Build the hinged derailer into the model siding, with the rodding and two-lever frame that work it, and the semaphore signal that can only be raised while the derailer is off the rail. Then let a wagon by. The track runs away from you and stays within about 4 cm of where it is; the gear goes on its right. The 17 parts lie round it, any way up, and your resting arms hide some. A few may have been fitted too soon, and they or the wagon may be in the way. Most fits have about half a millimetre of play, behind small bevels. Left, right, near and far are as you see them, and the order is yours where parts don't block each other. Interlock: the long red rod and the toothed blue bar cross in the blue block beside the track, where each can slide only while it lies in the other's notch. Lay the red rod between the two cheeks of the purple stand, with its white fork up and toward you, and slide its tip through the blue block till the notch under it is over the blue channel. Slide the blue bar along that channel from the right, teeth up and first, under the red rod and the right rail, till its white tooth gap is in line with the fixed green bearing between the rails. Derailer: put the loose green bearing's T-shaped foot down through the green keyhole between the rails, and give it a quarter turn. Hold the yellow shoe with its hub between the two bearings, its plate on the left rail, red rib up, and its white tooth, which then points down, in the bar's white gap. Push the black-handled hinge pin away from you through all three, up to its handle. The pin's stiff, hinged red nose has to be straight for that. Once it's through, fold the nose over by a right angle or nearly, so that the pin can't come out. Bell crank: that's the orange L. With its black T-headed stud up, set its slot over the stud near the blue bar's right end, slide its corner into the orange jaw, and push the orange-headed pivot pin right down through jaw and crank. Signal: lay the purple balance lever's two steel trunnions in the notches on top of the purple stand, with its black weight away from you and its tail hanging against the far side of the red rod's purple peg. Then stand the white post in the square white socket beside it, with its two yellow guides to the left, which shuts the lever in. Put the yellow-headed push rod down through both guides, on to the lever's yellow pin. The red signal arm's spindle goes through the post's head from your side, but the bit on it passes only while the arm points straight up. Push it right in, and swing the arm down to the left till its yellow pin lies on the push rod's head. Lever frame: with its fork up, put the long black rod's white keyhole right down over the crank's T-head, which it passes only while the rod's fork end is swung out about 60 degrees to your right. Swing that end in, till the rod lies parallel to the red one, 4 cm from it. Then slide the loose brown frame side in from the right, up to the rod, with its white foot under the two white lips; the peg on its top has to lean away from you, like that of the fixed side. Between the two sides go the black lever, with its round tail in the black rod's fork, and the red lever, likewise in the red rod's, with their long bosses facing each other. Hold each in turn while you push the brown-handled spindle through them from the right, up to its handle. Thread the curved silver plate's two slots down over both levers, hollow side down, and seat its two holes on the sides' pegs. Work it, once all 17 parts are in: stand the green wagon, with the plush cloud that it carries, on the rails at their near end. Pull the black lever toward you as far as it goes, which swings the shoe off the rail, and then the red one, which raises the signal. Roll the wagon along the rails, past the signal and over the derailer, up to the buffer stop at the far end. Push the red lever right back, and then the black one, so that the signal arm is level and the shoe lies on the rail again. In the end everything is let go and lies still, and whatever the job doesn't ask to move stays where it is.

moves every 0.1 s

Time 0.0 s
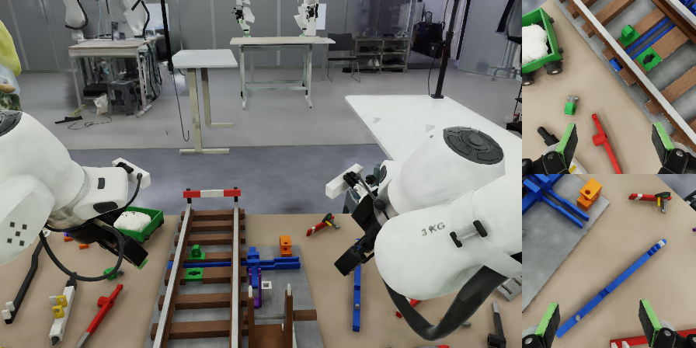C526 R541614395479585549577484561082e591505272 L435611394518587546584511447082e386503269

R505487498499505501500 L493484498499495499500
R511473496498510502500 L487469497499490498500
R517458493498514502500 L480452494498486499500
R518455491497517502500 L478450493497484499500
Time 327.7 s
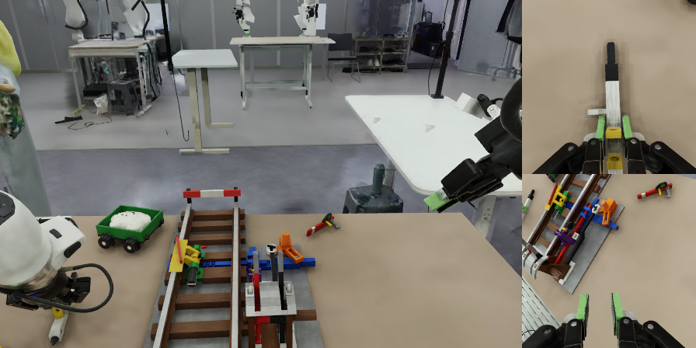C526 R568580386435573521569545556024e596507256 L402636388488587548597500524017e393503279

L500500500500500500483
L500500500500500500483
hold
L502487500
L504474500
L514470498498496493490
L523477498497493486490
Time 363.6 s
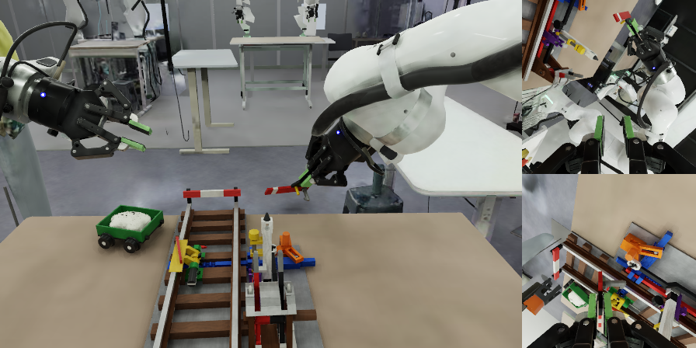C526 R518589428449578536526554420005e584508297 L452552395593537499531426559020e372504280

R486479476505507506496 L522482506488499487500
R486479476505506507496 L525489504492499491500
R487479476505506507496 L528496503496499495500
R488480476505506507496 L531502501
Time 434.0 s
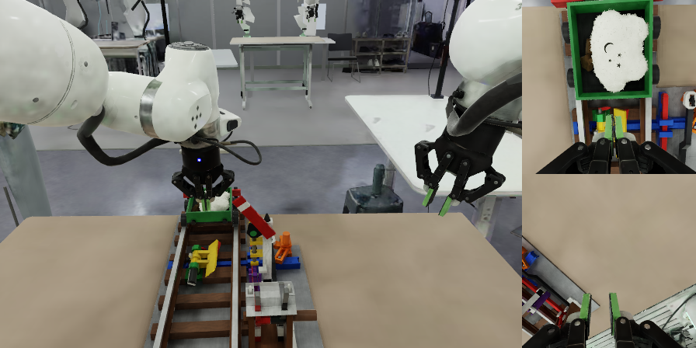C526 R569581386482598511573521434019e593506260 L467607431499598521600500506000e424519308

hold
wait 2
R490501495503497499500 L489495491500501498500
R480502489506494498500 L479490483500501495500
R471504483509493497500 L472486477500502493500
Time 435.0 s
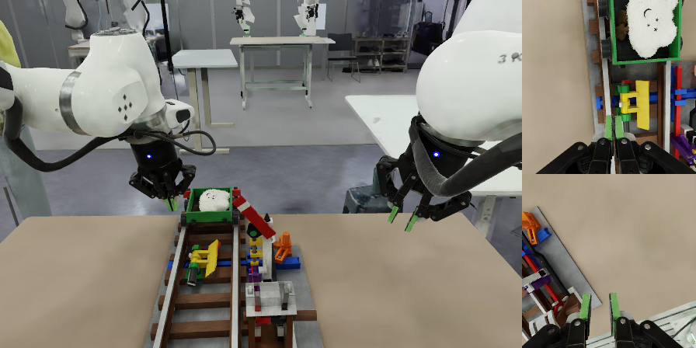C526 R550583376485596526585526453019e594510246 L450599418512597520599487503000e399507297

R472504483509493496500 L474488479500501494500
R472504484509493496500 L475488480501501494500
R471504484509493496500 L475489480501501495500
R472504484509493495500 L474488480501501495500
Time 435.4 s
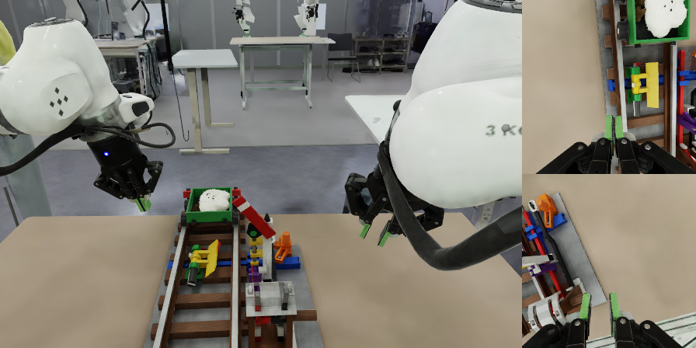C526 R538584370488592536591525467019e596513238 L439593410520596520598479502000e378505290

R472503484509493495500 L475488480500501494500
R471503484509494495500 L475488479500501494500
R471504485509494495500 L474488479500501495500
R471503485509494494500 L474487479501501495500e469508472
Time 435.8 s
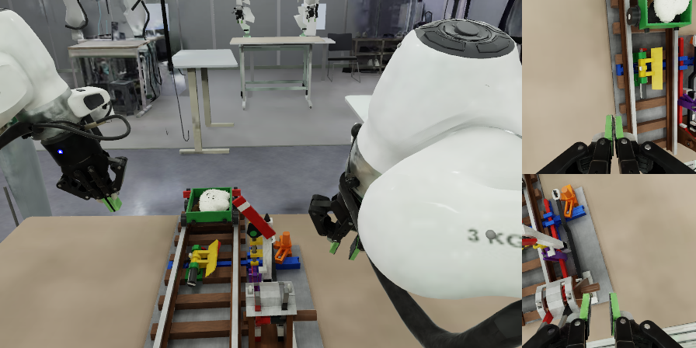C526 R525585363490588547596521480019e595516233 L428588401529594520596470501000e361508281

R471503484508494494500 L475488479501501495500e472509471
R472503484508494494500 L474488480500501494500
R472503485508493494500 L475488479500502494500
R472503485509494493500 L474487480501502495500
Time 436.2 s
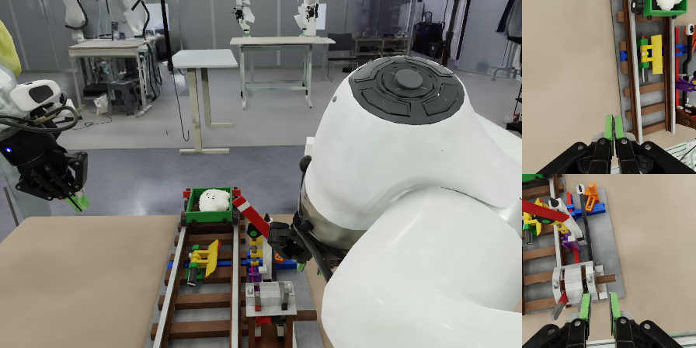C526 R513587356493583556599514492019e593518230 L418583393537591520593462499000e349513270

R472502485509495493500 L475489480501501495500
R483500492505497496500 L486493488
R487501494504498497500 L496498496
R486503494504497496500 L503501502
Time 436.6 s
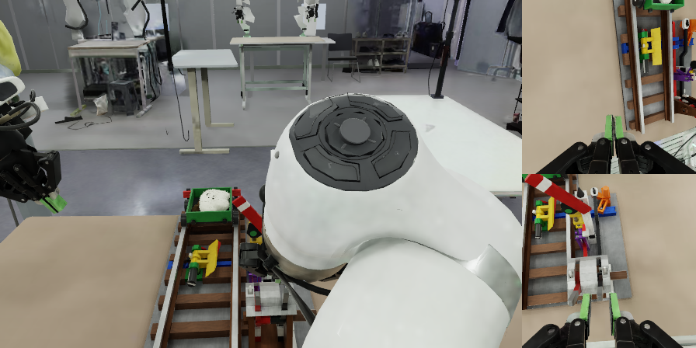C526 R505588352495578562600507499019e590519228 L413581388541589520591459498000e344517263

R480505490505496496500 L502500502
R488503495503498498500 L498498502
R493501499502499499500 L499498501
R492502497502499498500
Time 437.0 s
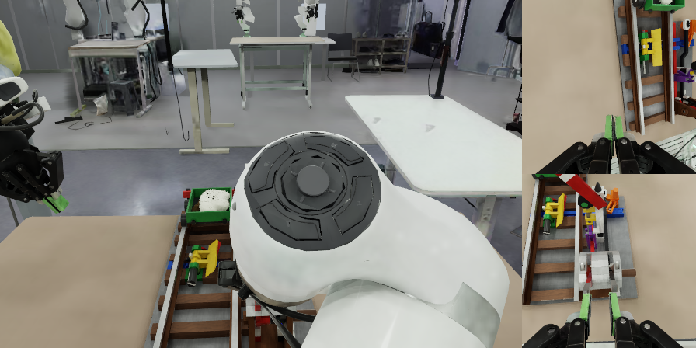C526 R500589349496576565600503503019e588520227 L413581389540589520591459498000e344516264

R490503496503499498500
R493503498502499498500
R494502499502499499500
R493502498502499499500
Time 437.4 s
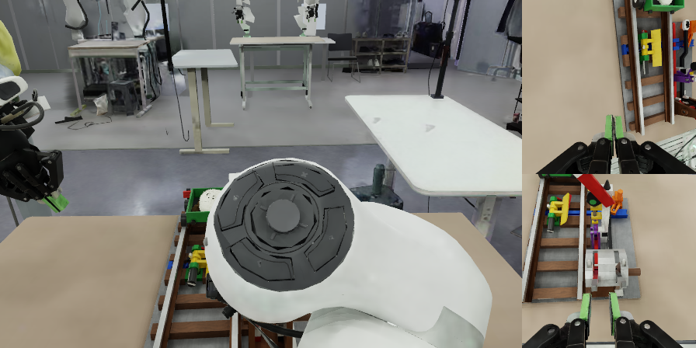C526 R498590347496574567600501505019e586520227 L413581389540589520591459498000e344516264

R493502497502499499500
R495501498
R497500500
hold
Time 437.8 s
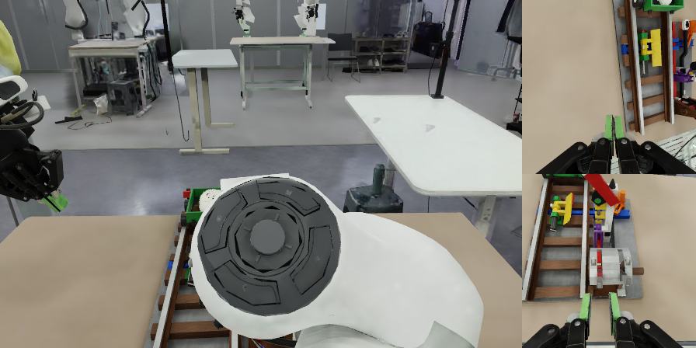C526 R496591347496573568600500505019e585521226 L413581389540589520591459498000e344516264

hold
hold
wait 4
R500505506500499499500
R500510510
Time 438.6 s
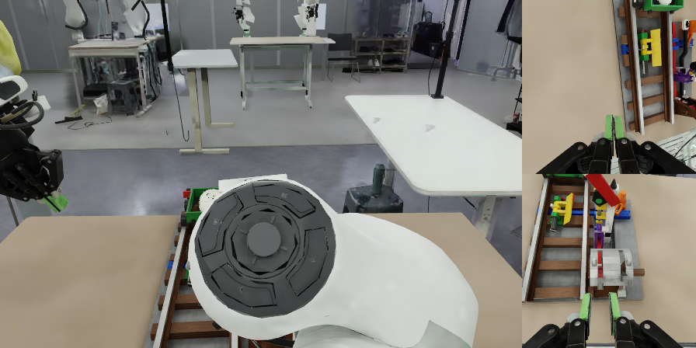C526 R496592348497573568600499506019e584520227 L413581389540589520591459498000e344516264

R500511512499500500500
R500508509
R500506505
R499506504499500500500
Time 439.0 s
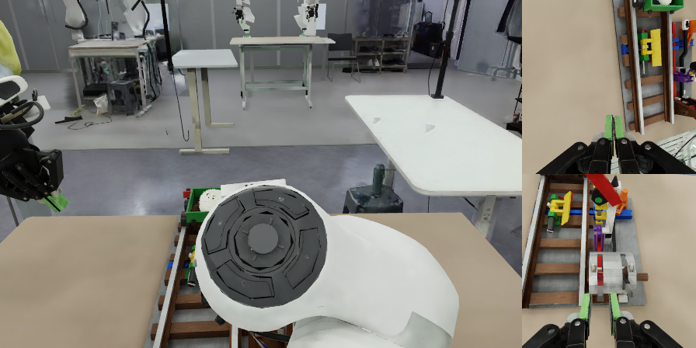C526 R496595351497574567600499505019e581519230 L413581389540589520591459498000e344516264

R500506505
R500503504
R500503503
R500504503
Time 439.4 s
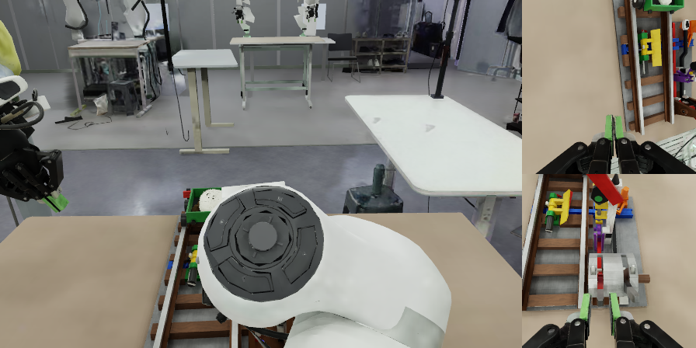C526 R496597353497574567600500505019e580518232 L413581389540589520591459498000e344516264

R500505504
R500503503
hold
R500499499500500500481
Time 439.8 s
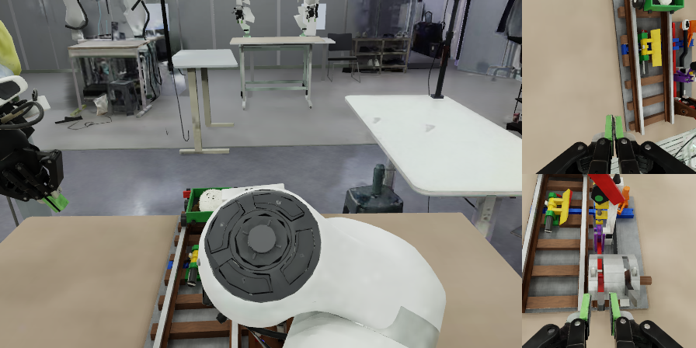C526 R495598354497574567600500506018e578517233 L413581389540589520591459498000e344516264

R501499500500500500481
R501499500500500500484
R501500500500500500492
R501500500500500500492
R501500500500500500492
R501498504495500499492
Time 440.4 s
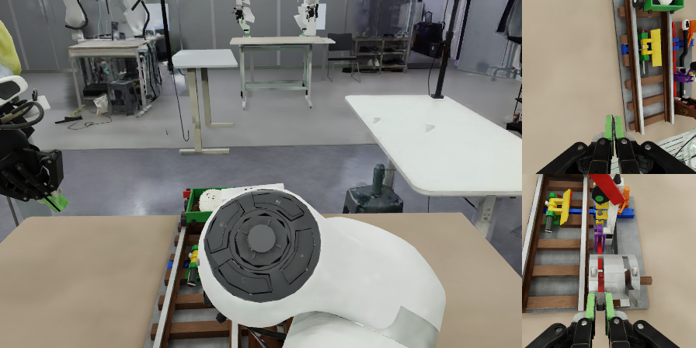C526 R495598354497575566600500506008e579517235 L413581389540589520591459498000e344516264

R501496508489500499492
R500495513482500499492
R499495515480499499492
R499496515480499499492
